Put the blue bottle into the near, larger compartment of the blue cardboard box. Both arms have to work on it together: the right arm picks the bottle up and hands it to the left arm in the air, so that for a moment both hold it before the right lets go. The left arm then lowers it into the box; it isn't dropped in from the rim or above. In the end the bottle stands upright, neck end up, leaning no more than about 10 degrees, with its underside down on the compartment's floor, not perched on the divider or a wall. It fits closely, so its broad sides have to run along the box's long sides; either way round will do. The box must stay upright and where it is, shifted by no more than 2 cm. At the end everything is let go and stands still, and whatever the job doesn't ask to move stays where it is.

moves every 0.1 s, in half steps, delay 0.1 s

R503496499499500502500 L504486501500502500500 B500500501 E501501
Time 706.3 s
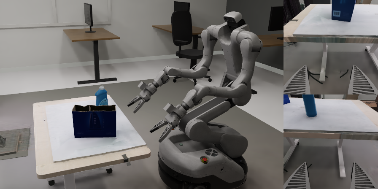C520 R479713758429565473463498593119e619653802 L519713648429565472464500593118e659653692 E500533

R507492498499498504500 L505472504499506502500
R512486498496498509500 L512448509501512503500
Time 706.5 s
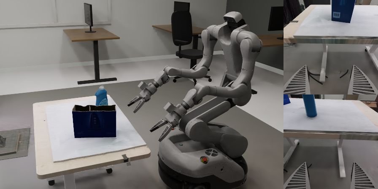C520 R479712758429564472463498593119e620654802 L519709648428564473466500594118e660652691 E500533

R517480496494498510500 L519430512500516504500
R526474495492496514500 L524402510498520506500
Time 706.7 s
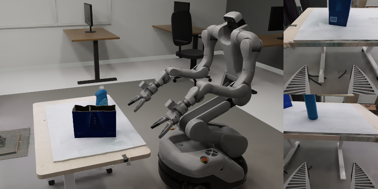C520 R480710758427562471462499593119e622654803 L520704650426563477470499595118e662652689 E500533

R529470492492494516500 L530388512498524506500
R537466493490494520500 L531380510498524506500
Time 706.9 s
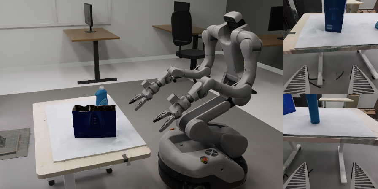C520 R482707758424557468461499592119e627655806 L522694652423561483477499597118e666651685 E500533

R540460492489494522500 L532380511498524506500
R544458492487494523500 L530376512500526506500
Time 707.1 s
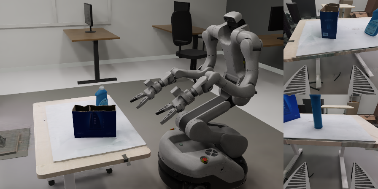C520 R485703757420549465459499591119e634655809 L525681653420559490486499599118e669648678 E500533

R544456492487494523500 L528374511497526507500
R546458492489494523500 L529374509497526507500
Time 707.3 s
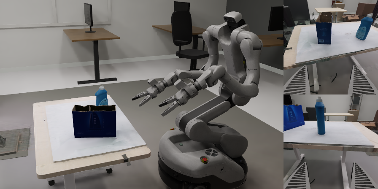C520 R489698756417541461458500591119e641655812 L528669655418557498496498600118e671644671 E500533

R544458492489492523500 L528374511497526507500
R539464494489494522500 L527374508497524507500
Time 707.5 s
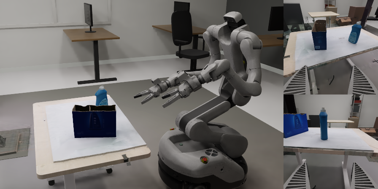C520 R493692755415532458456500590119e647654815 L531656657416555506505498600118e673639664 E500533

R535470494491496518500 L527378508496524505500e528406417
R530474495492496514500 L525396497494518504500
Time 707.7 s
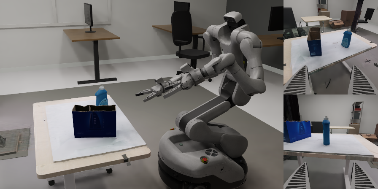C520 R496688755414523456454500589119e651654817 L534643660416552514516498599118e675631656 E500533

R524478494493496512500 L521412495496516505500
R517486496494496509500 L514440503499512504500
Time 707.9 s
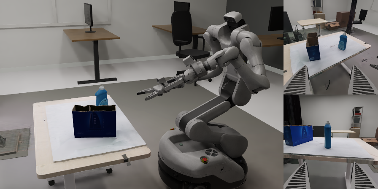C520 R498686754413518454453500588119e653653818 L536632660416551519522500598118e677624650 E500533

R514490497496498505500 L507454498499508504500
R507496498 L504476501e510470485
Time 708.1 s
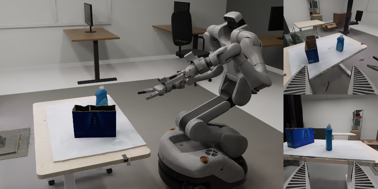C520 R500684754413515453452500588119e654653818 L537627660416550522526500597118e678620648 E500533

R504500500 L501490498e511478489
L498500493
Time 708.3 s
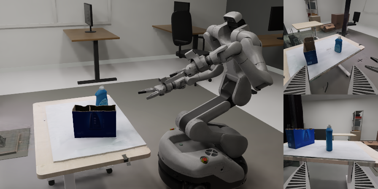C520 R500684754413514453452500588119e655653819 L538625661416549524527500596118e679618647 E500533

hold
hold
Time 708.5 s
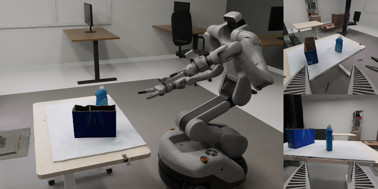C520 R500684754413514453452500588119e655653819 L538625660416550523527501596118e680617646 E500533

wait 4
B505501500
B510502500
B514503500
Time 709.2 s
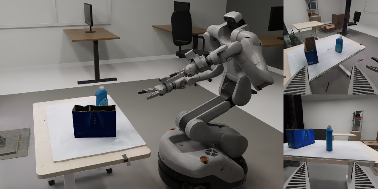C520 R500684754413514453452500588119e655653819 L537625660416549523527501596118e679617646 E500533

B518504500
B520505500
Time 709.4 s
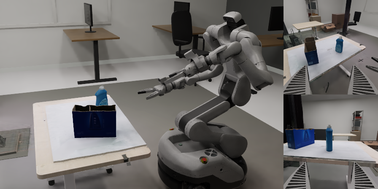C520 R499684753413514453452500588119e653652818 L536625659416549523527501596118e678617645 E500533

B521505500
B521506500
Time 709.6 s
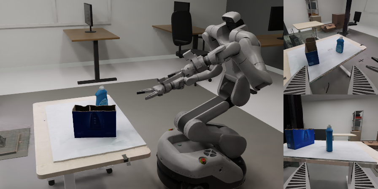C520 R497684752413514453452500588119e652652817 L534625658416549523527501596118e676617645 E500533

B521506500
B521506500
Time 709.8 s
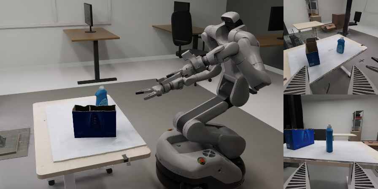C520 R495684751413514453452500588119e650652815 L532625657416549523527501596118e674617643 E500533

B521506500
B521505500
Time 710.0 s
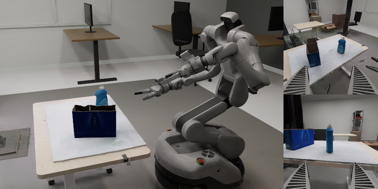C520 R493684749413514453452500588119e648652814 L530625655416549523527501596118e672617642 E500533

B521505500
B521505500
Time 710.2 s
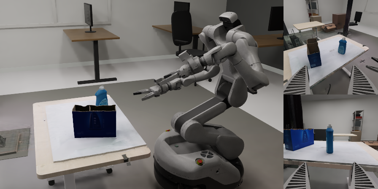C520 R491684748413514453452500588119e646652813 L528625654416549523527501596118e670617640 E500533

B521506500
B521506500
